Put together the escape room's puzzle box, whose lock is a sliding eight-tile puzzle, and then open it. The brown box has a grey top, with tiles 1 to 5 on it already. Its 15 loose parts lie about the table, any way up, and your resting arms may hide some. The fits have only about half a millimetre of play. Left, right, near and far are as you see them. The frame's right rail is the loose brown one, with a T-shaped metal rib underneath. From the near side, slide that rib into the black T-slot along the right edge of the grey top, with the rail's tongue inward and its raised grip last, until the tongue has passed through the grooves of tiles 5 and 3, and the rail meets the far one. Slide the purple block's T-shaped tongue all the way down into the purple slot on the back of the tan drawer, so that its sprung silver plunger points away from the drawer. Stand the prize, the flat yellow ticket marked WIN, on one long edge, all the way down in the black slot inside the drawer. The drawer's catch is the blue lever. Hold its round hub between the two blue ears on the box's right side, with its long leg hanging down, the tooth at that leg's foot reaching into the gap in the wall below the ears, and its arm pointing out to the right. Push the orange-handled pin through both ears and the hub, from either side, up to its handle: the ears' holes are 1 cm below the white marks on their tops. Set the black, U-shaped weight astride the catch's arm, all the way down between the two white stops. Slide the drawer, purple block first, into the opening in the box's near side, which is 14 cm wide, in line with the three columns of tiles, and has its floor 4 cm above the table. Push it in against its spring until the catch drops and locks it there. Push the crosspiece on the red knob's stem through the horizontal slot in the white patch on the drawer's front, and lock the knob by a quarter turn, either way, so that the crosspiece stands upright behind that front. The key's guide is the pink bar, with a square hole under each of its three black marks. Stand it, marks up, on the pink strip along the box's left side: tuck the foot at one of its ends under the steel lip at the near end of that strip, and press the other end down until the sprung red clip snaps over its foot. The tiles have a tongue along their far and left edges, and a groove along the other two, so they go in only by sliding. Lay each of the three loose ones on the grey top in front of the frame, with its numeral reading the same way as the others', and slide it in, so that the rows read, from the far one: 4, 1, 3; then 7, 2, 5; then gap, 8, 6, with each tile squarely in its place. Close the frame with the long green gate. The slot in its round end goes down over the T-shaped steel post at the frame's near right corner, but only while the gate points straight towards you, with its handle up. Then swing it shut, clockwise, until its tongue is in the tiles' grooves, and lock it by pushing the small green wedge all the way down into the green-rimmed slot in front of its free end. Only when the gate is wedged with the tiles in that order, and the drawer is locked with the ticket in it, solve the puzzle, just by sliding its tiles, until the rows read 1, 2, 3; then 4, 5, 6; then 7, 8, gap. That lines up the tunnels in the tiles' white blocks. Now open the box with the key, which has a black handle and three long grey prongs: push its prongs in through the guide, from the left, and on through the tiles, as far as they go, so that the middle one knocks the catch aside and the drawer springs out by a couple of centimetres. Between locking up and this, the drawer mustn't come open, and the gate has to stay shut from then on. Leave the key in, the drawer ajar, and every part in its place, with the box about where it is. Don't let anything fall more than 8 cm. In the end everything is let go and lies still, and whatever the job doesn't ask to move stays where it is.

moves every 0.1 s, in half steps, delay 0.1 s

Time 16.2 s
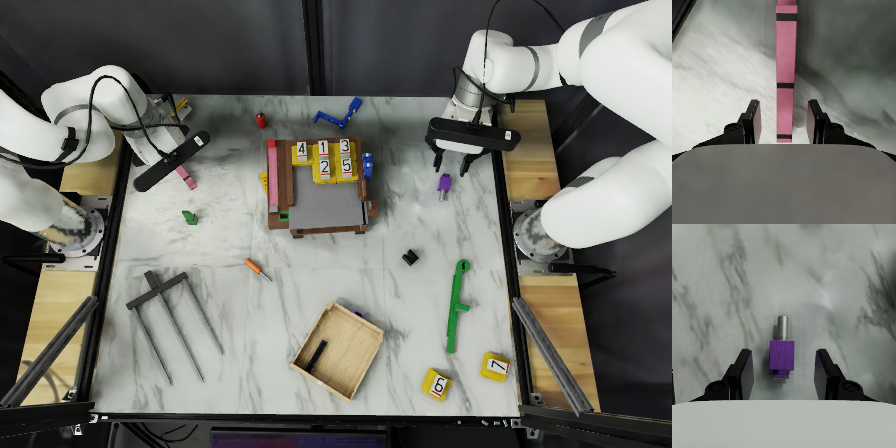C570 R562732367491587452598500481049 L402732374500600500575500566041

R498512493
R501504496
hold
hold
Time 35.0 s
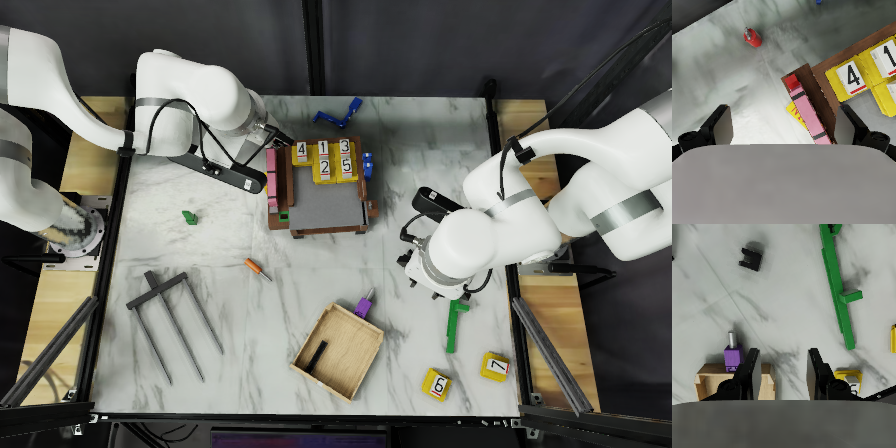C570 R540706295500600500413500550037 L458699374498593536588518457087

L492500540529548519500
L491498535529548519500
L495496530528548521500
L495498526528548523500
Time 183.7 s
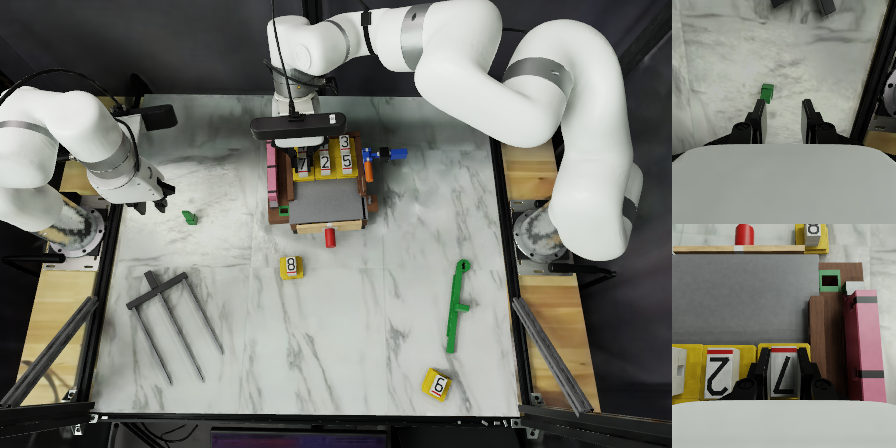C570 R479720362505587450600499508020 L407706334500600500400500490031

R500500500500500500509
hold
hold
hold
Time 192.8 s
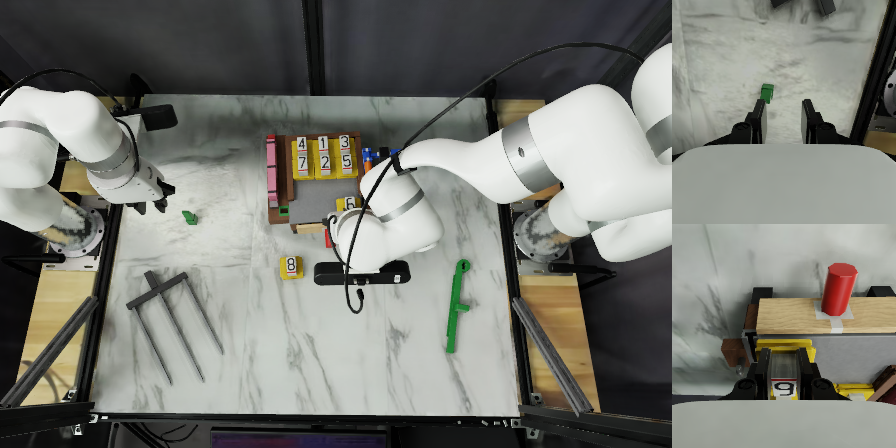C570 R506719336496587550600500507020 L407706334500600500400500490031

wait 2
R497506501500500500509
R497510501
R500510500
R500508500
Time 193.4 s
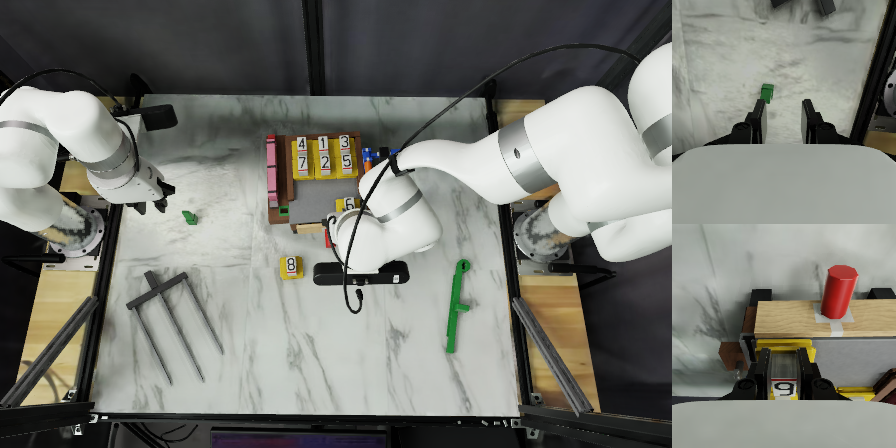C570 R505721336496587550600500507020 L407706334500600500400500490031

R500506506
R500504511
R500502517
R500502523
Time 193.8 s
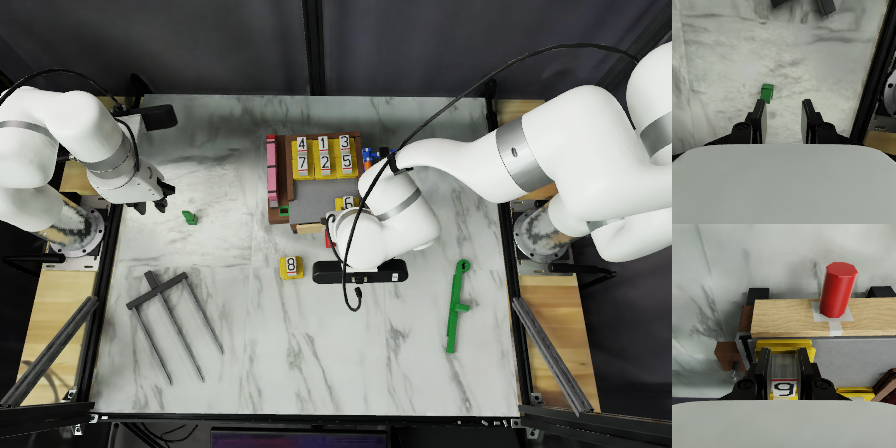C570 R505721337496587550600501507020 L407706334500600500400500490031

R502502529
R504502529
R505500532
R504500536
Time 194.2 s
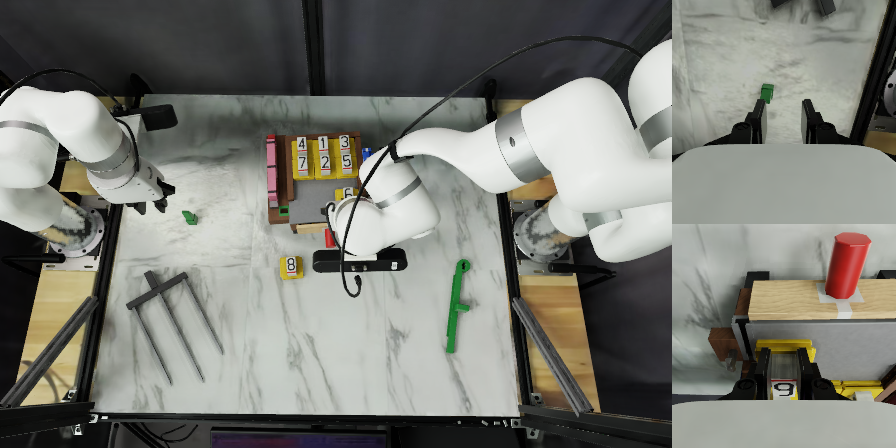C570 R505721343496587550600501507020 L407706334500600500400500490031

R501502539
R499502538
R500502528
R501502520
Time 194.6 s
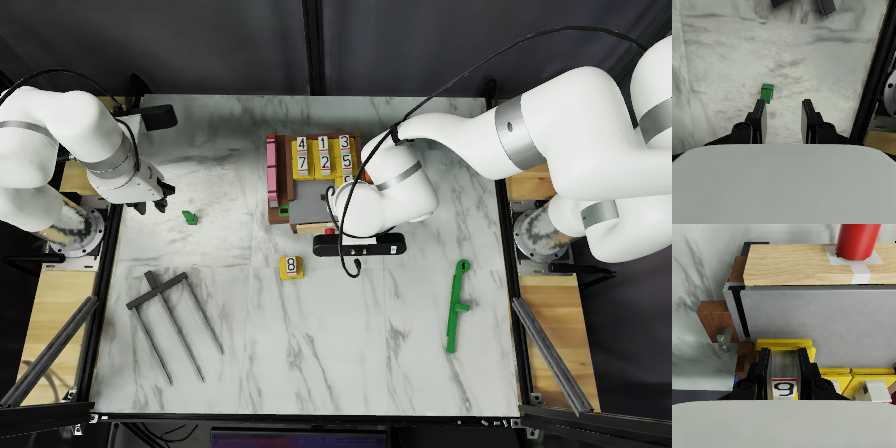C570 R504721350496587550600501507020 L407706334500600500400500490031

R501502509
R500500504
R502500505
R502500505
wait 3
R500500500500500500514
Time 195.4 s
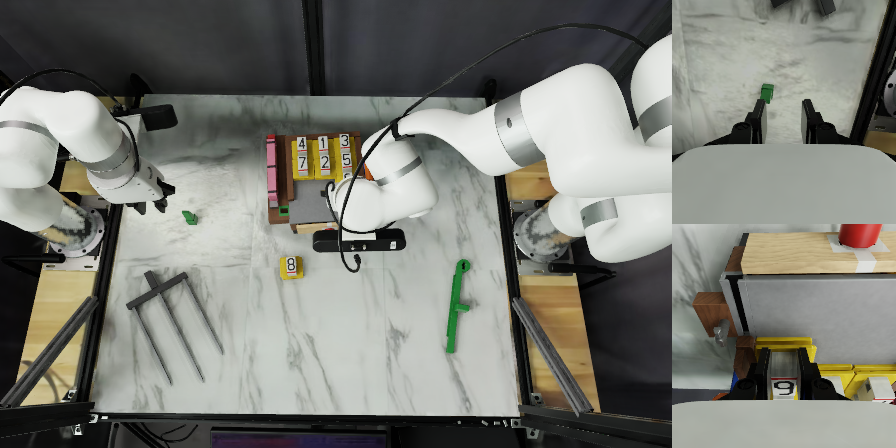C570 R504721352496587550600501507020 L407706334500600500400500490031

R498498499500500500512
R499496497500500500508
R500496496
R502486490
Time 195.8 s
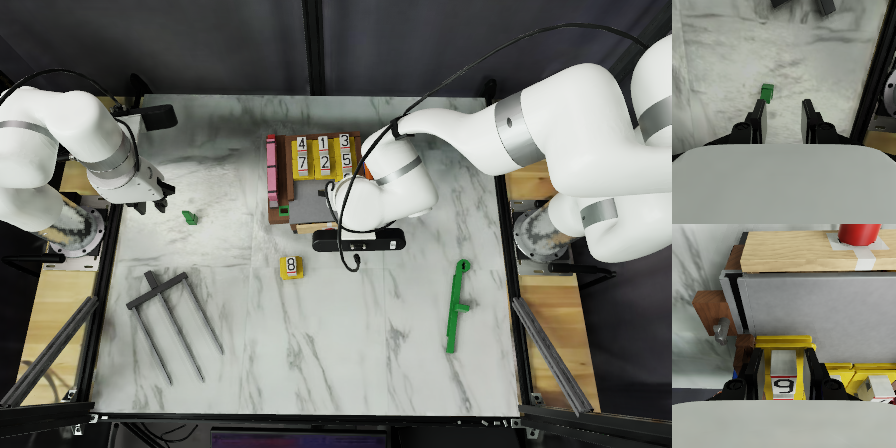C570 R504721352496587550600501507031 L407706334500600500400500490031

R501478485
R487474465
R477476449
R452496422500496500512
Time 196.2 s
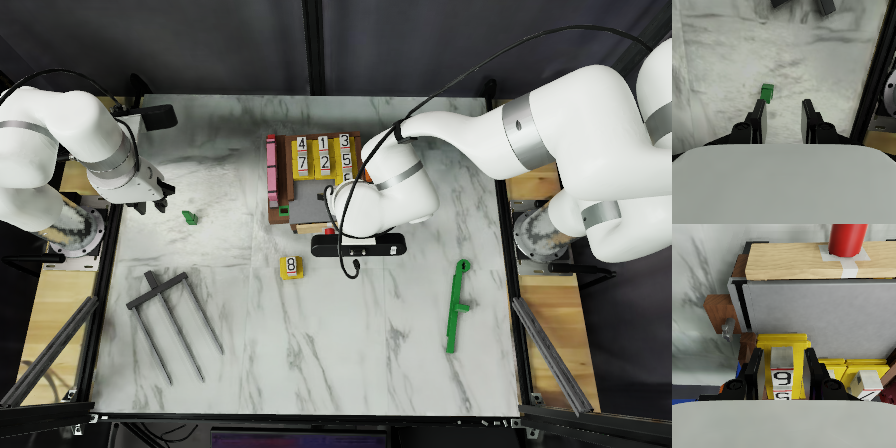C570 R504718349496587550600500507031 L407706334500600500400500490031

R435518405500496500512
R430530397500496500509
R427530398
R430532397
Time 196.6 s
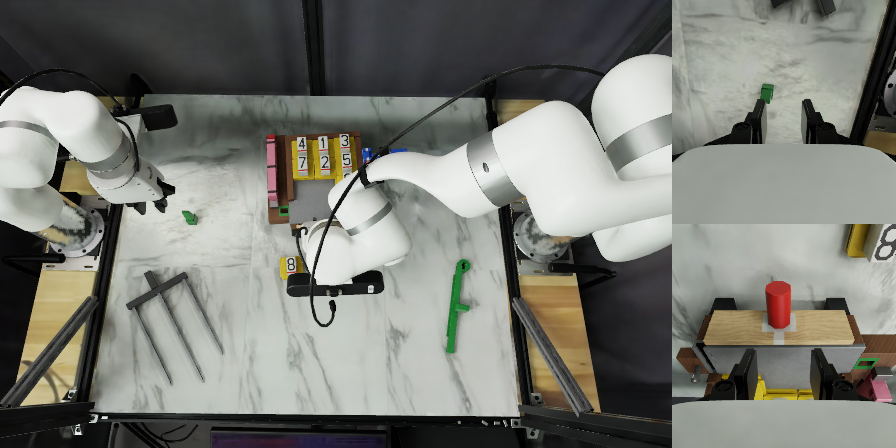C570 R491720328496587550600500509043 L407706334500600500400500490031

R431532393
R439530405500496500500
R445526418
R461524445
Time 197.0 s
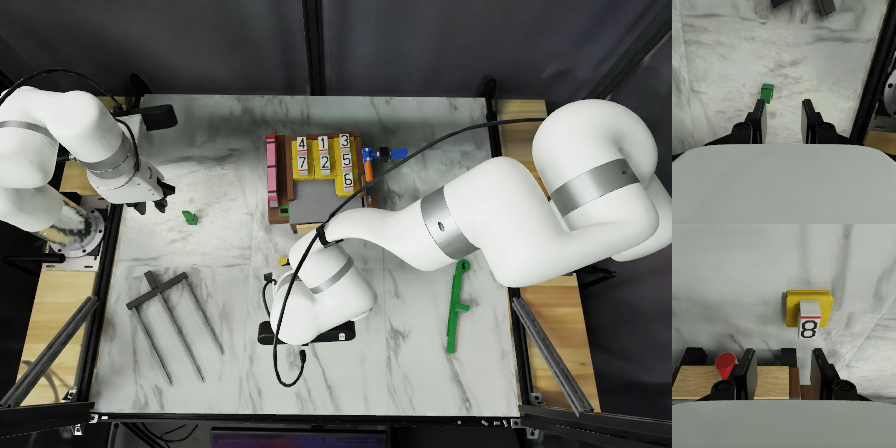C570 R480726311495587550600500510043 L407706334500600500400500490031

R472522466
R486520491
R495520502
R498512506
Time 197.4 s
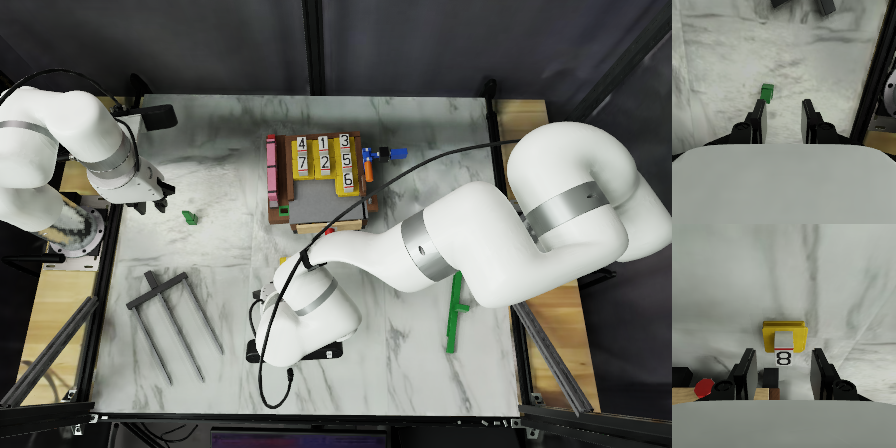C570 R474731303495587550599500510043 L407706334500600500400500490031

R501504503
hold
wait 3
R499516508
R498532516
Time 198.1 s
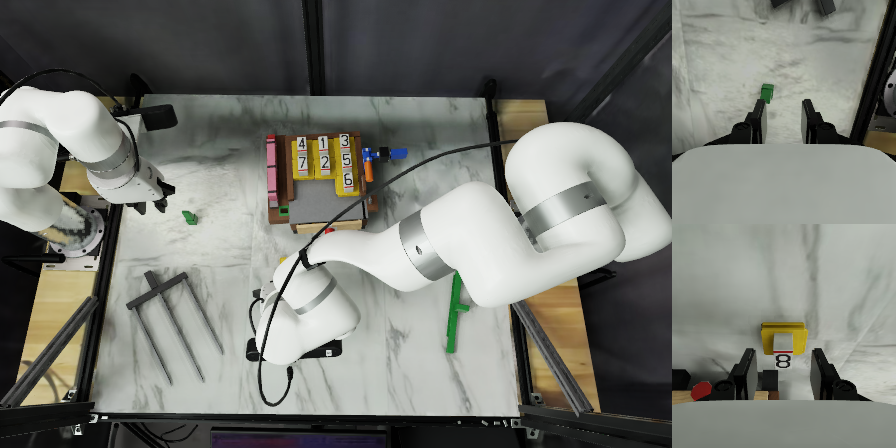C570 R474732304494587550599500510043 L407706334500600500400500490031

R500540523
R501540522
R500530517
R501522513
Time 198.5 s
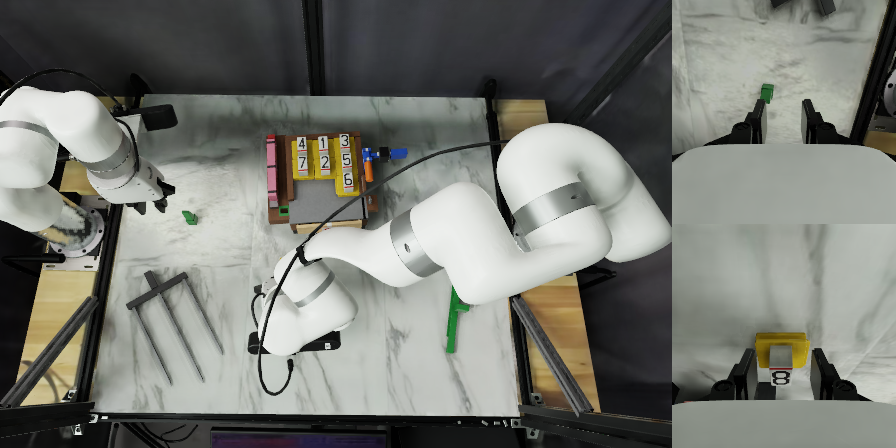C570 R473739308494587550599500510043 L407706334500600500400500490031

R500510506500500500460
R501506503500500500460
R499502502500500500468
R499502502500500500481
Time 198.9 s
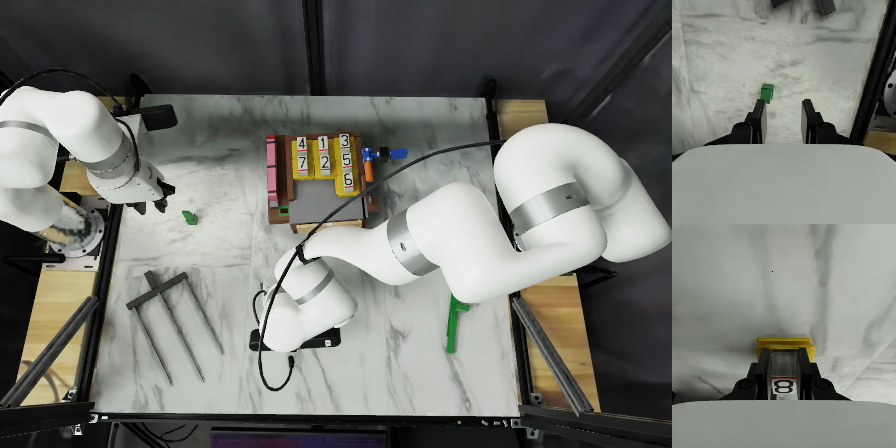C570 R473741309494587550599500510020 L407706334500600500400500490031

R500502500500500500481
R500502500501500498481
hold
hold
hold
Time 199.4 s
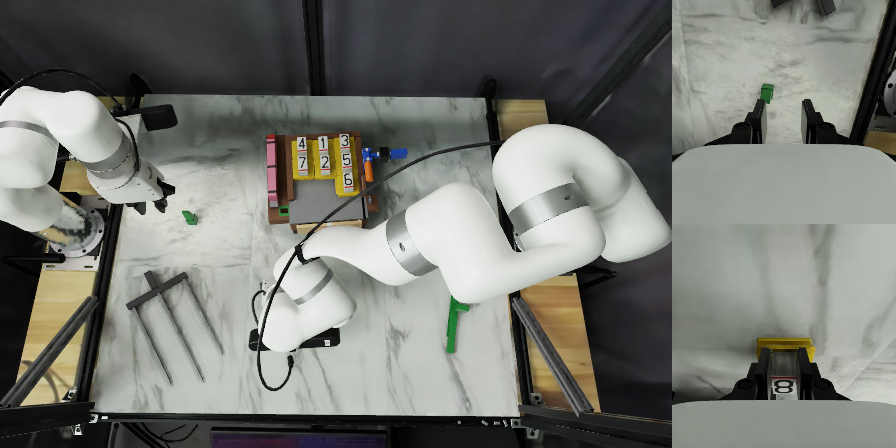C570 R473741309495586550599500511020 L407706334500600500400500490031

hold
R500484500
R500466500
R499434504
R503414510
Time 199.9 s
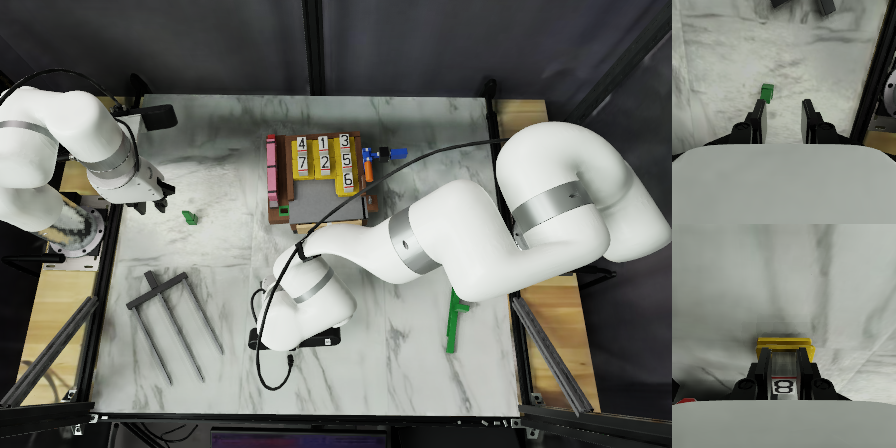C570 R474737309496586550599499510020 L407706334500600500400500490031

R518400537499502504490
R534396564
R555406582
R568420587500504500490
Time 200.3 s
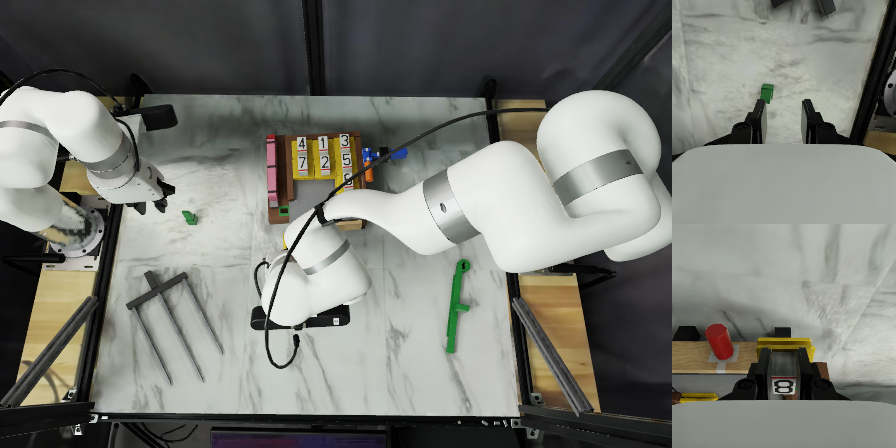C570 R477721316495587550599500510020 L407706334500600500400500490031

R572458580
R568488570
R548520543
R524534522
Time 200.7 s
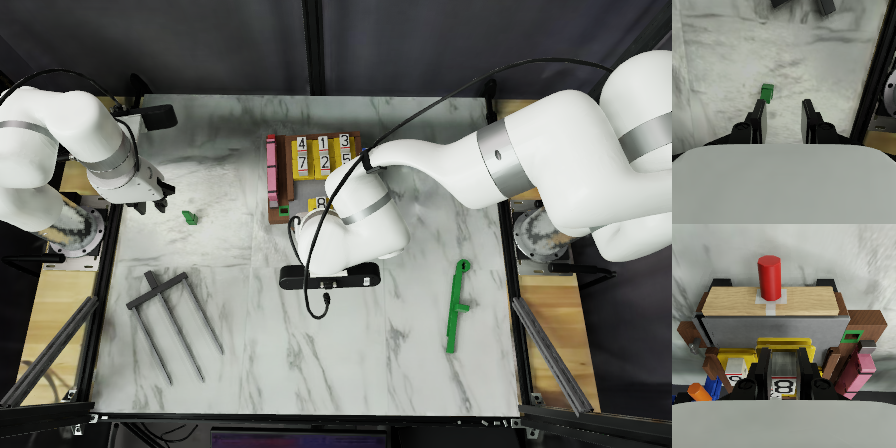C570 R491712333496587550600500508020 L407706334500600500400500490031

R510534508
R505524504
R499514502
R499508502
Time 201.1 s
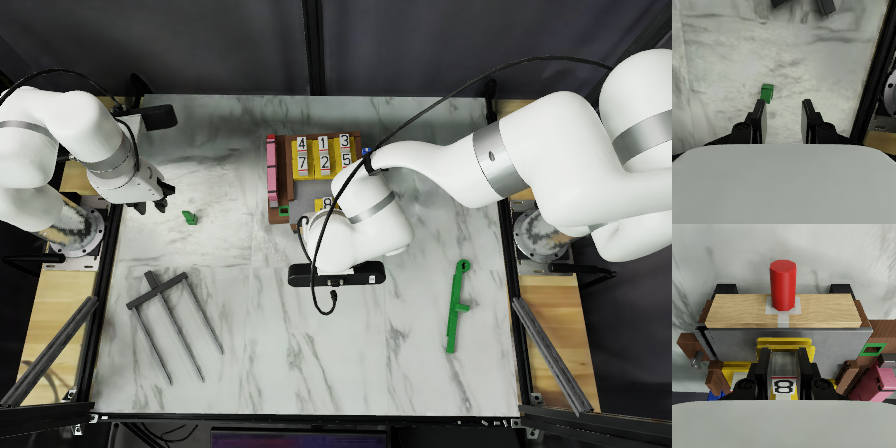C570 R494718335496587550600500508020 L407706334500600500400500490031

R499504502
R497504501
hold
hold
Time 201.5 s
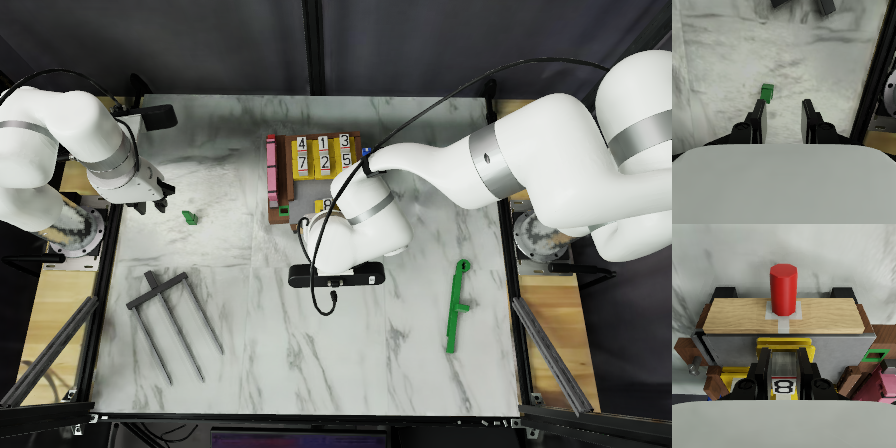C570 R494719335496587550600500508020 L407706334500600500400500490031

R497496501
R497496501
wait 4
R500504500500502500509
R498510499
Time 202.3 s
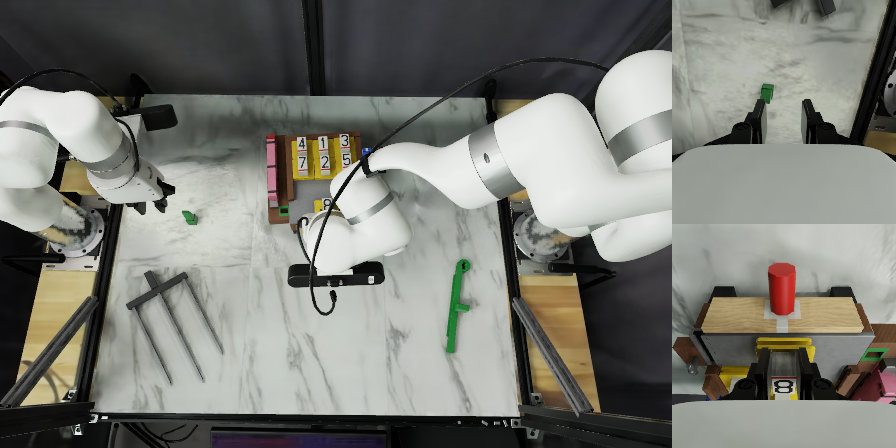C570 R493719335496587550600500508020 L407706334500600500400500490031

R500512500
R500510500
R500506506
R500502511
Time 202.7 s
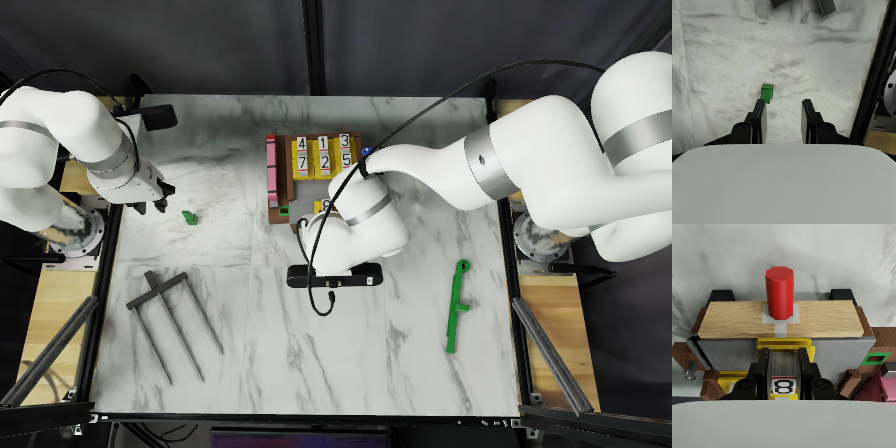C570 R493721335496587550600500508020 L407706334500600500400500490031

R500502517
R501502522
R501502526
R502502529
